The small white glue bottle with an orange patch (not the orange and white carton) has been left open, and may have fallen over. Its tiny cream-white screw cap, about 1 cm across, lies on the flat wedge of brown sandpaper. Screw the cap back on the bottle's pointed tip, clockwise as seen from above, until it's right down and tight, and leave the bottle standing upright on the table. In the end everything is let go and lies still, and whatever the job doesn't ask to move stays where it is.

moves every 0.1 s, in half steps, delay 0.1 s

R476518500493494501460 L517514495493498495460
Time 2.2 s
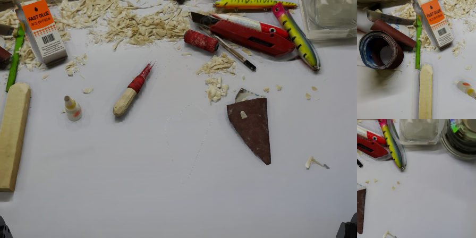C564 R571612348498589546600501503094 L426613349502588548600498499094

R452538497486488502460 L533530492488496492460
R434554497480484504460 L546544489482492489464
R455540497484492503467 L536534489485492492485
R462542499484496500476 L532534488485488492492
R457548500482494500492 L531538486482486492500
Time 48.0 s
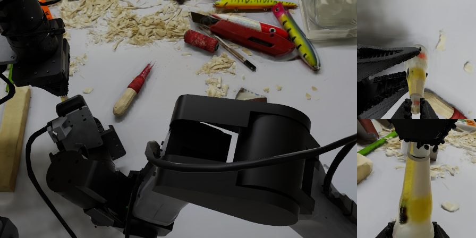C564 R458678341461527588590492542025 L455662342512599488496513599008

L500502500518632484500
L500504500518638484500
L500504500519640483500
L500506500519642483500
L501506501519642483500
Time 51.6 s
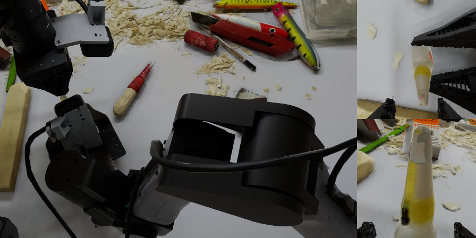C564 R457677341460528587590491544054 L455659343513599489530486406031

R519472470 L489442497504504499500
R528462451 L489424502514504495500
R536450438 L487410503522504494500
R540440443503508503500 L484408500527504492500
R544436453503512503500 L484408500532502491500
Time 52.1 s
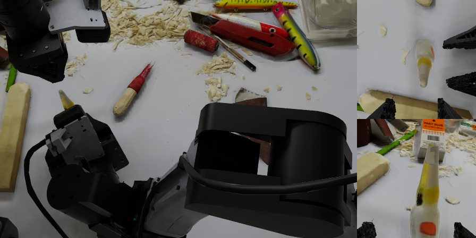C564 R459671332456528585588491548054 L455651345514599494528491405031

R537458478503514500500 L489432497523502493500
R532484493503514497500 L493454495516504494500
R528504504503514495500 L496470498509504495500
R525506504503512495500 L496474498506504495500
R522502504503510497500 L496474498506502495500
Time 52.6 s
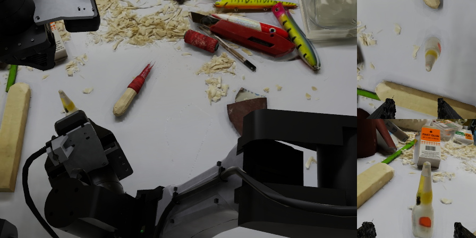C564 R461664327457527586588492547054 L453644345515599503528499404031

R520500504503510500500 L496474498507502496500
R518498505504510502500 L496474498507502496500
R517498504504510502500 L496474498507502496500
R517498504504510502500 L496474498507502496500
R517498504504510502500 L496474498507502496500
R517498504504510502500 L496474498507502496500
R517498504504508502500 L497476497507502496500
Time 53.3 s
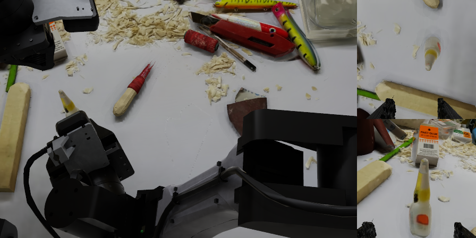C564 R462664327458528586588492546054 L453644345516599503527499404031

R514498504503508500500 L499480499506502498500
R510498502 L501490499
R504494502
R503496500
R503496500
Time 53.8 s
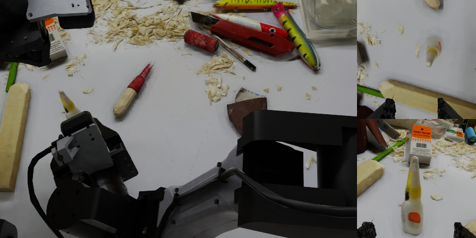C564 R464665328460527588590491543054 L453641344517598506527501404031

R503496500
R503496500
R503496500
R503496500
hold
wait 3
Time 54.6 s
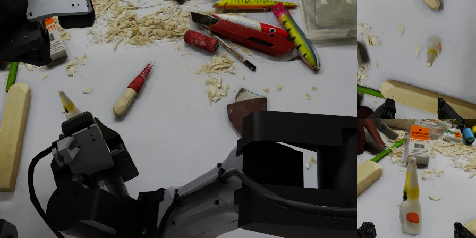C564 R464664328461527588590491542054 L453641344517598506527502404031

hold
hold
hold
hold
hold
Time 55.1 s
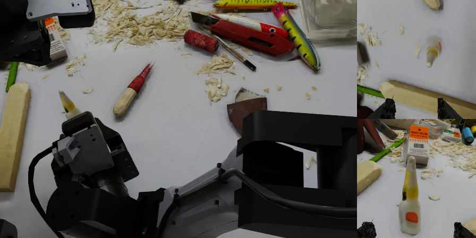C564 R464664328462527588590491542054 L453641344517598506527502404031

hold
hold
hold
hold
hold
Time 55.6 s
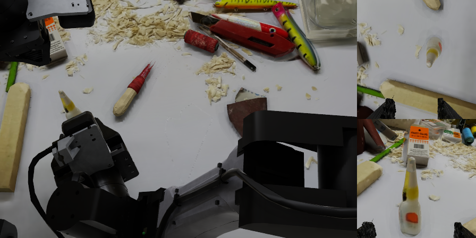C564 R464664328461526588590491542054 L453641344517598506527502404031

hold
hold
hold
hold
hold
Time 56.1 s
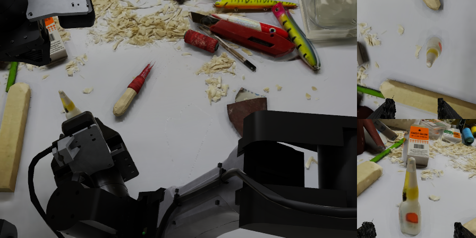C564 R464664328461526588590491542054 L453641344517598506527502404031

done
